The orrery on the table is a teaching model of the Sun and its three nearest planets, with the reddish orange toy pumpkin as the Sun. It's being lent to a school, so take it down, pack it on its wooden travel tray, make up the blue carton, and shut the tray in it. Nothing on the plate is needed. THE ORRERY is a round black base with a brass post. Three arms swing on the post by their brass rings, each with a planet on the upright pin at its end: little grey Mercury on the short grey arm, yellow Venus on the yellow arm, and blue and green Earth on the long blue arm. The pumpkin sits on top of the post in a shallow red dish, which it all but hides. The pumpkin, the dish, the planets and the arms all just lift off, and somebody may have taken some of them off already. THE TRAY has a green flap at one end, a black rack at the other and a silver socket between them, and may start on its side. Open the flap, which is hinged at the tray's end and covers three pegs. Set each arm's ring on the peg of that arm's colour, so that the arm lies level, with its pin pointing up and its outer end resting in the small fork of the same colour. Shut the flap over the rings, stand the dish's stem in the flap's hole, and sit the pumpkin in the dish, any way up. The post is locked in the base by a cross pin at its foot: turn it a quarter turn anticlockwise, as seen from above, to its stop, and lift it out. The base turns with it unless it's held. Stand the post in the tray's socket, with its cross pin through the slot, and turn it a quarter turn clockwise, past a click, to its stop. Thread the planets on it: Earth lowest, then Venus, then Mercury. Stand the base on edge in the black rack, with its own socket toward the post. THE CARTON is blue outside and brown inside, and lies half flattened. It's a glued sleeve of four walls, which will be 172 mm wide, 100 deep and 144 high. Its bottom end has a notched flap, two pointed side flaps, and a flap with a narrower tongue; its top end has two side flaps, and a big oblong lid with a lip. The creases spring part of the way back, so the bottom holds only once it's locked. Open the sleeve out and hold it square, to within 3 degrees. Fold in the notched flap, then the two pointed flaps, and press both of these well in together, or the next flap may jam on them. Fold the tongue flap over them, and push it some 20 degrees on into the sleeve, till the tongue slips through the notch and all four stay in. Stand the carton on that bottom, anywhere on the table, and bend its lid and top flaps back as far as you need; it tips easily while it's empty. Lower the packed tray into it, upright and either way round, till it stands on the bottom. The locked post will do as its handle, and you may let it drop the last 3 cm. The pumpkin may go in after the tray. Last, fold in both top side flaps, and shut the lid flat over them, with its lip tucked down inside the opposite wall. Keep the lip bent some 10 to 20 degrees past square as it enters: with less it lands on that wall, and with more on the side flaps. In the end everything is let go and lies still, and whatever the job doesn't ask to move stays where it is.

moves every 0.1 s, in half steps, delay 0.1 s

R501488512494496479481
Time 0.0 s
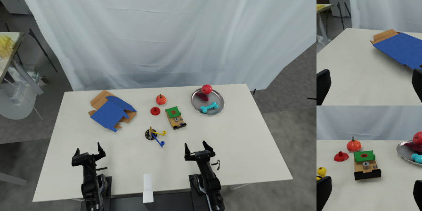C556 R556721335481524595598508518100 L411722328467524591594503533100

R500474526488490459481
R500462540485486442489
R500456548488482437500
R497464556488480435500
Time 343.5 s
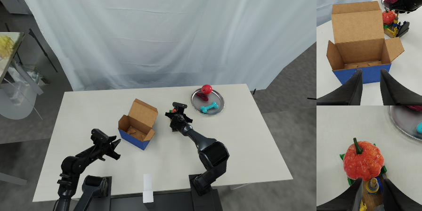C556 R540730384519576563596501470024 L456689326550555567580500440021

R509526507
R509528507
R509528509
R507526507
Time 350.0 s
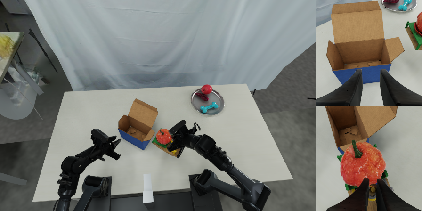C556 R524687330459577550578502562008 L457689326550555567580500440021

R494464503511500511493
R494482503507500507493
R498492502
hold
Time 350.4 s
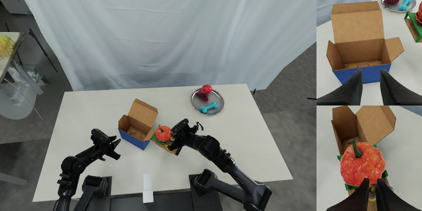C556 R523683331455572553578502563008 L457689326550555567580500440021

hold
hold
hold
R474500516498500498493
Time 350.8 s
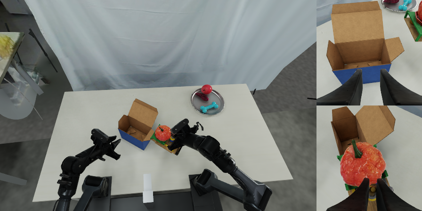C556 R523683331455572553578502562008 L457689326550555567580500440021

R447500531
R451500528
R443502533
R438504537498500498493
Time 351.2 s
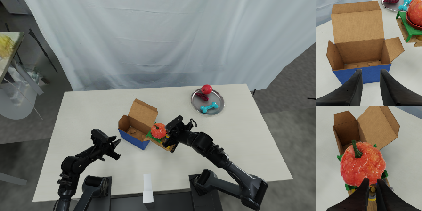C556 R515683335455572553578502563008 L457689326550555567580500440021

R453502530
R447502533
R439502535498500498493
R453502528
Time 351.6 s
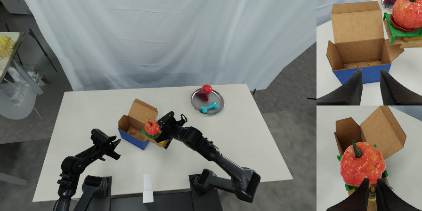C556 R507683340456573552578502563008 L457689326550555567580500440021

R447502531498500498493
R441502535
R455502526
R451502530498500496493
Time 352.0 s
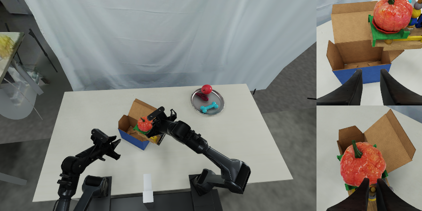C556 R497683345456574552578502563008 L457689326550555567580500440021

R443502533
R430500540496500496493
R430504542496500496493
R455506528496500496493
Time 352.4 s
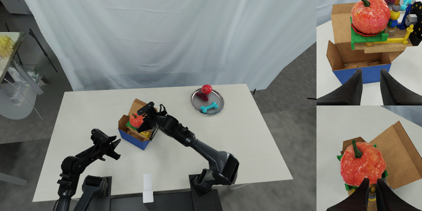C556 R485682352456574551577502564008 L457689326550555567580500440021

R466516521497500494493
R470522515497500494493
R479520512497500494493
R485524509496500496493
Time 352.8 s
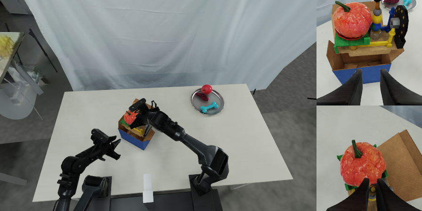C556 R479685355457576550577501564008 L457689326550555567580500440021

R491524507
R491522507498500496493
R495518506
R498520504
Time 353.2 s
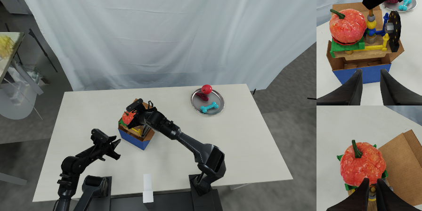C556 R477688356458576549577501564008 L457689326550555567580500440021

R498518504
R496518504
R496520504
R498524504
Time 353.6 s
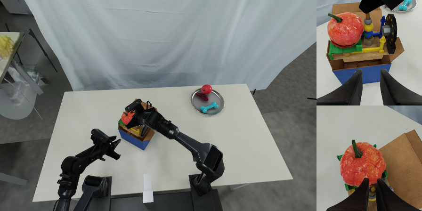C556 R475690357458576549577501564008 L457689326550555567580500440021

R502522502
R504516500
R506510499
R506508499
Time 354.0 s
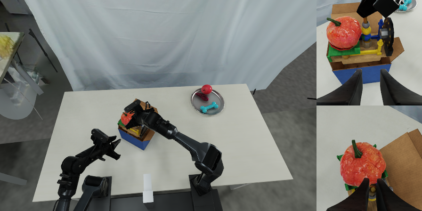C556 R475692358458576549577501564008 L457689326550555567580500440021

R506508499
R506508499
R506506499
R506504499
R504502498
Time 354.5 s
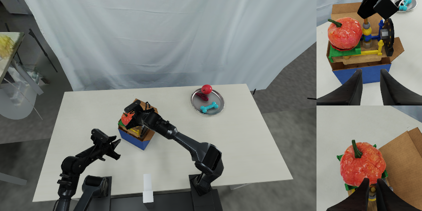C556 R475692357459577549577501564008 L457689326550555567580500440021

R504502498
hold
hold
hold
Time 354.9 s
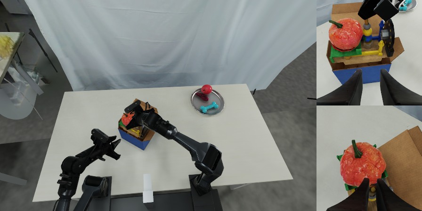C556 R475693357459577549577500564008 L457689326550555567580500440021

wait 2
R500502504498502498493
R495508510498502496493
R495508510
R493504507
R495514506
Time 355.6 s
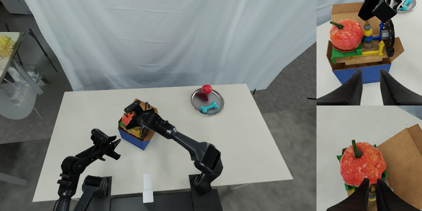C556 R475694358461578548577499564008 L457689326550555567580500440021

R495522506
R494534503
R494538501
R492540501
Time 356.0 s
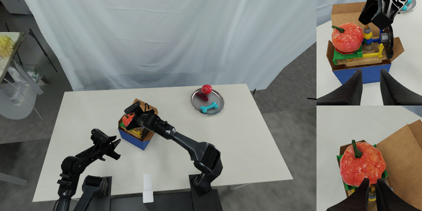C556 R476699358462579548578499563008 L457689326550555567580500440021

R492538501
R492548501
R494560501
R494572501500498502493
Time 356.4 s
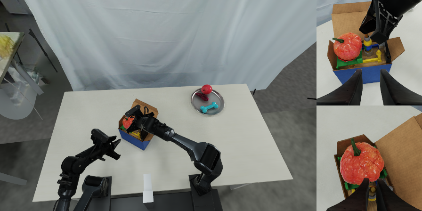C556 R475707358462579548578499563008 L457689326550555567580500440021

R494572501
R492572503
R492572503
R492554503
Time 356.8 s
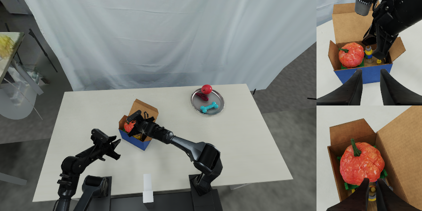C556 R475718358461578548577499563008 L457689326550555567580500440021

R492546503
R492540501
R492540501
R494536501
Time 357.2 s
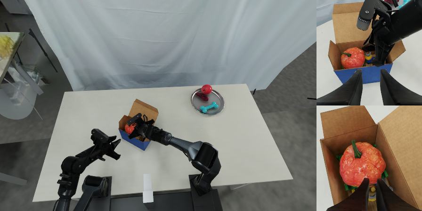C556 R475724358461578549577500563008 L457689326550555567580500440021

R494532499
R496528500498498498493
R496526500
R496526500
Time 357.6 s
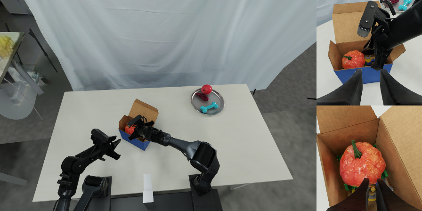C556 R475728358461578548577499564008 L457689326550555567580500440021

R496528500
R498528500
R498522500
R498516500
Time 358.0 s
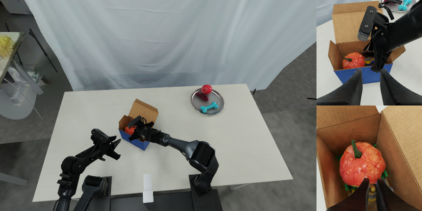C556 R475731358461578548577499564008 L457689326550555567580500440021

R498512500
R496510500
R498510500
R498510500
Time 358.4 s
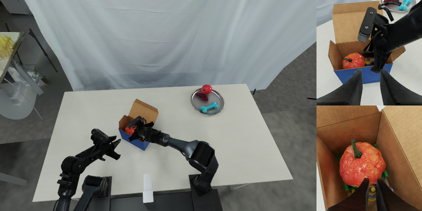C556 R475731358461578548577499564008 L457689326550555567580500440021

R498508500
R498504498
R500502500
hold
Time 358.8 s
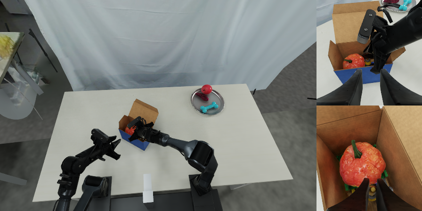C556 R475732358461579548577499564008 L457689326550555567580500440021

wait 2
R500500500500502500515
R500500500500502500515
R500500500500500500511
R508514497
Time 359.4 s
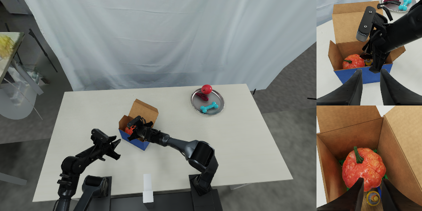C556 R473729359458576549576501564022 L457689326550555567580500440021

R512522495495502493500
R512522495495502493500
R511520495495502493500
R510518497497502494500
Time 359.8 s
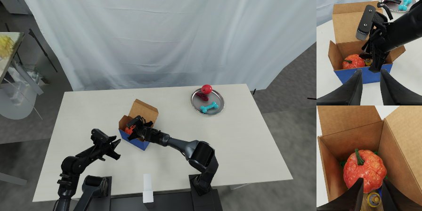C556 R473729359458576549577501564022 L457689326550555567580500440021

R508516497496502496500
R506512499
R504506498
hold
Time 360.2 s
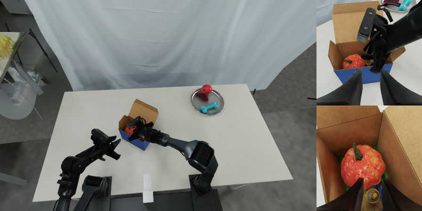C556 R474731358460578548577500564022 L457689326550555567580500440021

hold
hold
hold
L488500543495498506479
L474500586491496509479
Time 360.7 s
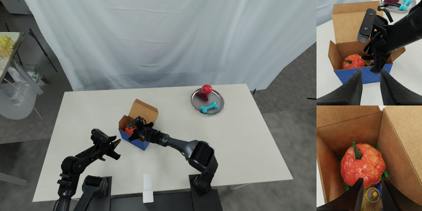C556 R474731358460578548577500564022 L456690327549556567581500441009

L467498617487496511492
L466496627487496511500
R504478496 L464500627487496511500
R509456491 L464504629489494511500
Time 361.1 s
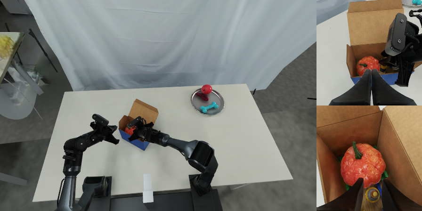C556 R475731358460578548577500564022 L451690346544565562582498443000

R511426485 L463528623491494511500
R510400483 L461554615493494513500
R514388477 L467586593495494512500
R521388470 L473602574497496510500
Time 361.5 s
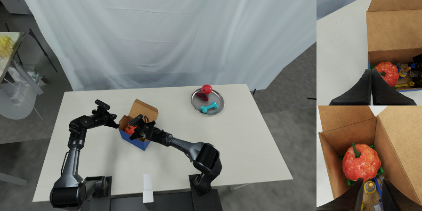C556 R478720356462579548578500562022 L446699364539571558584498445000

R551426452498498498479 L478616560499496508500
R576460437494500495479 L483624553497498506500
R595492428491500493491 L489584537
R603512425489502491500 L492540521
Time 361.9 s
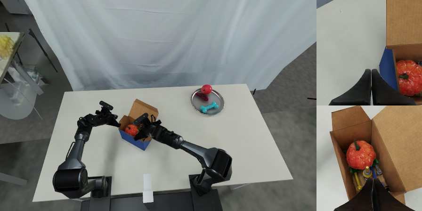C556 R489711347463581546579501562000 L444718372537574556584499446000

R603530429487502489500 L518506500
R601540433487504489500 L544498482
R579566453485504489500 L561498471
R561586471485504489500 L565498466
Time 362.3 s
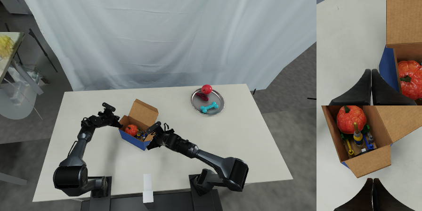C556 R506717336470586540580500560000 L449719370537574556584499446000

R509590511489504493500 L561512467
R464584541494502497500 L557524471
R454552542 L544542478
R469524527 L534552483
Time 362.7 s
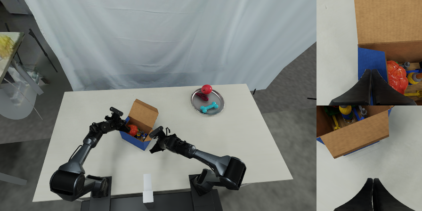C556 R506733338476591534581500558000 L458722365535574557585500447000

R482498516504498504500 L519538492
R487490513504500504500 L511522495
R472466518 L504476498
R456444524 L500440500
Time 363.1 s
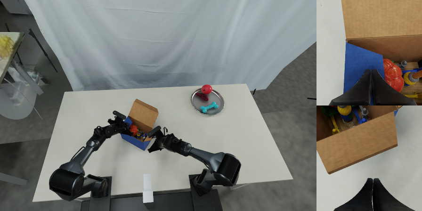C556 R504732339475590535582500558000 L460726364535573558585500448000

R449432527 L499410486
R449432526 L498396474496500502500
R441450527500496498500 L496430431487498507500
R433462530 L495466397481498510500
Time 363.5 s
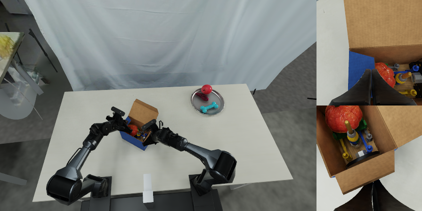C556 R496722345474590536583501556000 L460711360535575556585499448000

R431494532 L496494373477498514500
R429516532 L492504367475496514500
R441542525 L490512367474494516500
R454556518 L488518368474494516500
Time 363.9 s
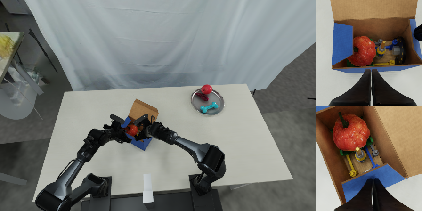C556 R486725351476591535582500557000 L460710336529585544585498448000

R469540511 L489542403481494512500
R482520504 L488562435487494509500
R496472500 L491560465493496507500
R504432496500498502500 L496544480
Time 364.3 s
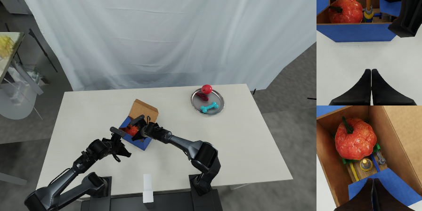C556 R483728352474590535582501558000 L459718324524590537587498450000

R541426492501496512500 L500518496
R575432489502492522500 L502504504
R602462501501492530500 L501498506
R607486516501490534500 L501496506
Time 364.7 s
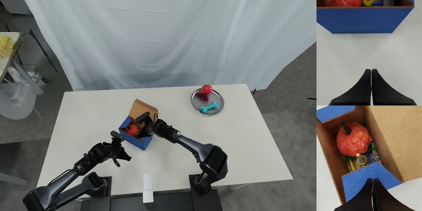C556 R493717351466587534580508559000 L458721323523590537587498451000

R593512543503490536540 L501496506
R577528563505490537540 L501496506
R563538578505490535540 L501498506
R561540584505490533540 L502498504
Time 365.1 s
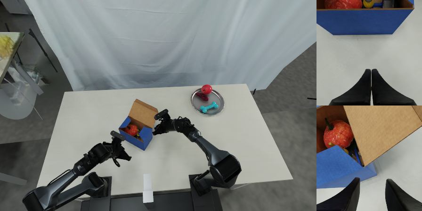C556 R508721360448579531575525562044 L459721324523590538587499451000

R546544589505490531528
R532544589505488531513
R500542584503488528500
R474532584504490526500
